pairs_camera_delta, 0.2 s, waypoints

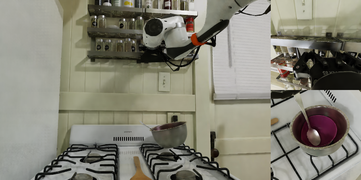R 91 -229 1013, 6 3 100, -100 1 6, 68. Camera 209, 0 -100 9

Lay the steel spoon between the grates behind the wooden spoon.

position x=+5 y=-10 z=-27 rotation rx=-0.4 ry=+0.2 rz=+0.3 grip=-1
